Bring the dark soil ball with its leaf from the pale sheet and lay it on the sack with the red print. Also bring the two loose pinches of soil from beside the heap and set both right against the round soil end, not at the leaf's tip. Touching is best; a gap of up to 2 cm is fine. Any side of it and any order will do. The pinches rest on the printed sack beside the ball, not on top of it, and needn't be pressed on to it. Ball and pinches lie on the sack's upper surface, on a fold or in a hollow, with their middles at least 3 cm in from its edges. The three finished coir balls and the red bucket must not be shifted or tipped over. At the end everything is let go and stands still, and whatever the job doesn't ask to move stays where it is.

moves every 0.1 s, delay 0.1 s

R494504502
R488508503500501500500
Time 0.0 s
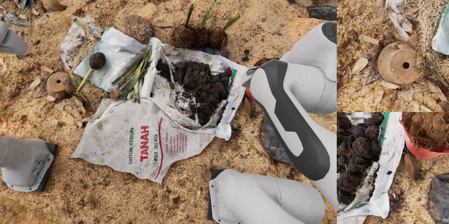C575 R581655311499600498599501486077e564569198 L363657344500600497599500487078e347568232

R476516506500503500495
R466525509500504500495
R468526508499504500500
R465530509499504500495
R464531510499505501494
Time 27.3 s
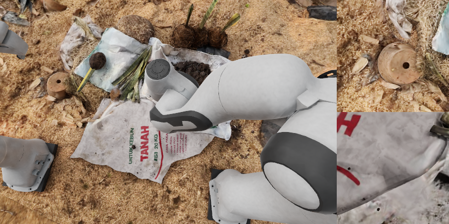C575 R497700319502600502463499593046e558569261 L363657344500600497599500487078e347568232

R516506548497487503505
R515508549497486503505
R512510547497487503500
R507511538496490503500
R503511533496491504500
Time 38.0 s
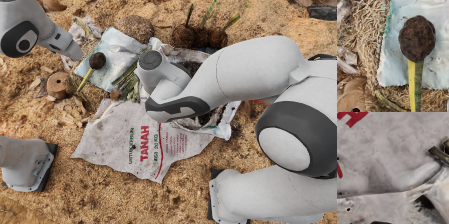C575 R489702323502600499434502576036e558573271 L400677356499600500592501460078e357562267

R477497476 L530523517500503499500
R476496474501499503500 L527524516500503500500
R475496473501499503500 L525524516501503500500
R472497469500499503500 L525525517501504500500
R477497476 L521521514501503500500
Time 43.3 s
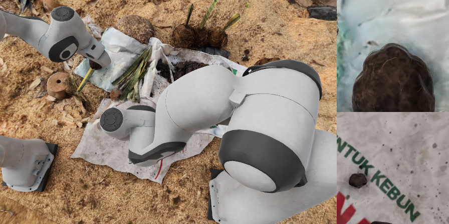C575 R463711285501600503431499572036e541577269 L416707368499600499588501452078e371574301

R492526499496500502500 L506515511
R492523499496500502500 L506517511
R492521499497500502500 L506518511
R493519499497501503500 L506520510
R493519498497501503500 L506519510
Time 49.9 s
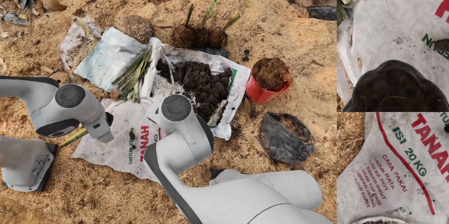C575 R506684284500600501414500551077e561567203 L436696292497600499550501414067e363563258

R496498500 L515501460501502497500
R497498502 L514502466500501497500
R498499502 L513502472500500497500
R500500502 L513503475499500497500
L513503478499500497500
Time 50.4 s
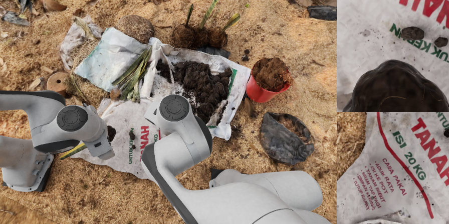C575 R505684284500600500414500550077e561568202 L439697279497600501544502410067e362563256

L512504480499499497500
L512504483499499497500
L511505484498498497500
Re497502497 L511505484498499497500
Re496502496 L512506483498499497500
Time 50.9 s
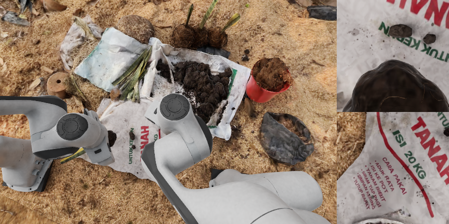C575 R505684284500600500414500551077e560568202 L440697276498600502542503409067e362563255

L512506481498499497500
L512506483498498498500
L511506486497498498500
L511505489497497498500
L511505491497497498500
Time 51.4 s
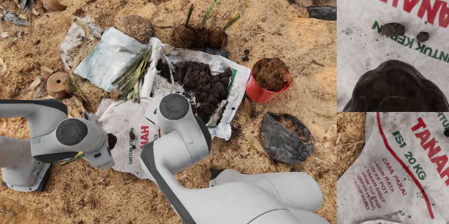C575 R505684284500600499414501551077e559568202 L440697273498600503541503409067e363563254

L511505491497497498500
L511505491497497498500
L510505492497498498500
L509503494
L507501497
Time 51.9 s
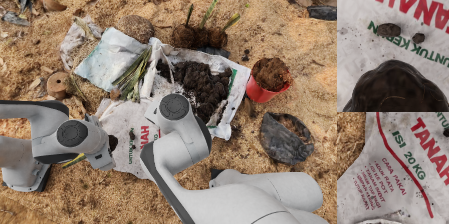C575 R505684284500600500414500551077e560568201 L442699271500600501542501409067e364563256

L505499500
L502498501
L500498501
L498499501
L498499500
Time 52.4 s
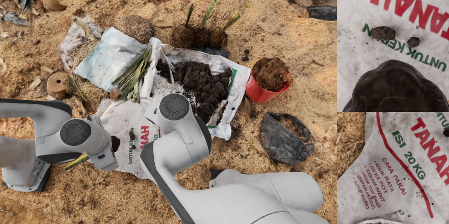C575 R505684284500600500414500551077e560568201 L443699271501600499543499410067e367563258

L498499500
L498499501
L498499501
L498499501
L498499501
L498499501
L502504503
L506509504
L514520507
L521529508
L521528505
L521532502495498500500
L520531502495499500500
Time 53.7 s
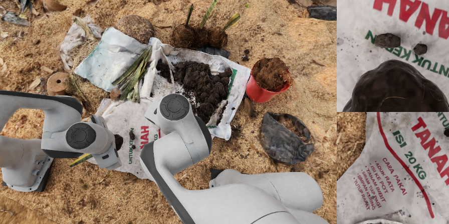C575 R505684284500600500414500551077e560568201 L446703273501600504542504409067e372565265

L516526502496499500500
L514524500496499500500
L512521498497499500500
L510519497
L509516497
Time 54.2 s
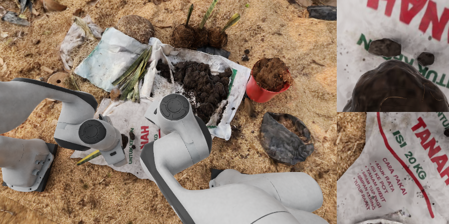C575 R505684284500600500414500551077e560568201 L449711275500600502543501410067e382569276

L508514497
L508514498
L508511498
L508512498
L508513498
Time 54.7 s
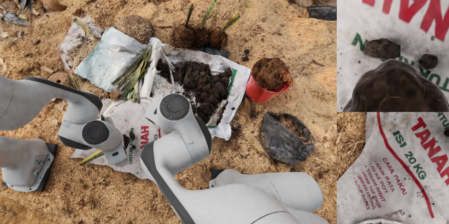C575 R505684284500600500414500551077e560568201 L450714275500600501543501410067e386571278

L507512498
L507510498
L506508497
L506506498
L506505498
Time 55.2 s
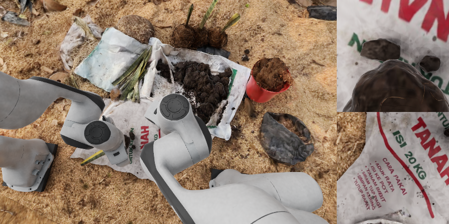C575 R505684284500600500414500551077e560568201 L450716275499600501543501410067e388572280

L506505498
L505505498
L504505498499500500514
L502503499499500500511
L501501500500500500507
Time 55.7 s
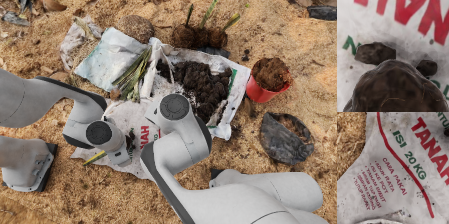C575 R505684284500600500414500551077e560568201 L452717274500600500543500410078e389573281

hold
L497500500
L497500500
L497500500
L497500500
L497500500
L497500500
L497500500
L497500500
L497500500
L498500500
L498500500
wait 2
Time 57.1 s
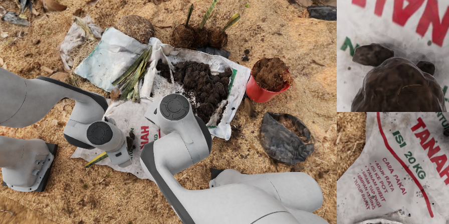C575 R505684284500600500414500551077e560568201 L452718274500600500543500410078e389573281

L499493501
L499487501
L499476501
L500466501
L499454503
L497447505
L495437506502502499500
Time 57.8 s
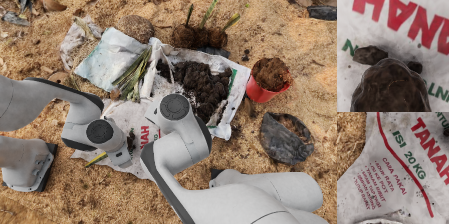C575 R505684284500600500414500551077e560568201 L453711272499600498544498410078e384570277

L494431506503502499500
L495432506504502499500
L496436506505502498500
L498450504504502498500
L499462500501502498500
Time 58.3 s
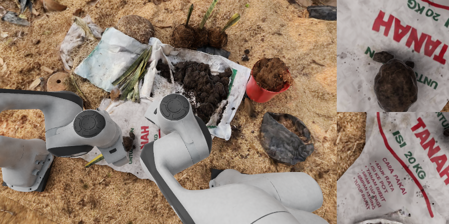C575 R505684284500600500414500551077e560568201 L453688275499600501545501410078e366563258

L500477498
L501487497498502499500
L502493497498502499500
L503495496497502499500
L503495496497502499500
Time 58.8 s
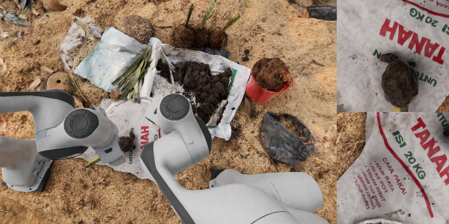C575 R505684284500600500414500551077e560568201 L452684275499600502545502411078e360563251

L503495496497502499500
L502495497
L502496498
L501496499
L500497500
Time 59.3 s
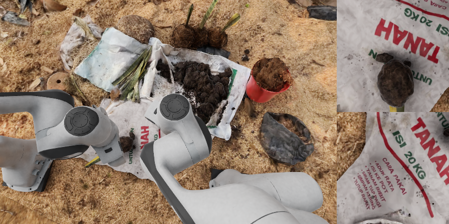C575 R505684284500600500414500551077e560568201 L453683274500600499543499410078e360563251

hold
hold
hold
hold
L499502500
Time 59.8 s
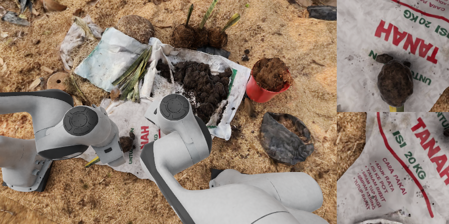C575 R505684284500600500414500551077e560568201 L453682275500600500543500410078e359563251

L499502500
L499502500
L499502500
L499502500
L499502500
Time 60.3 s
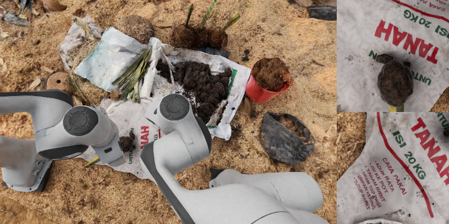C575 R505684284500600500414500551077e560568201 L453682275500600500543500410078e359563251

hold
hold
hold
hold
hold
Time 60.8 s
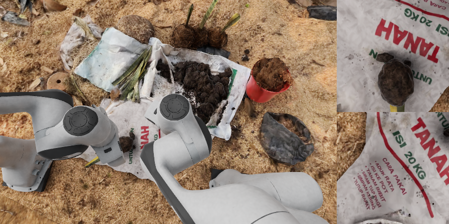C575 R505684284500600500414500551077e560568201 L453682275500600500543500410078e359563251

done
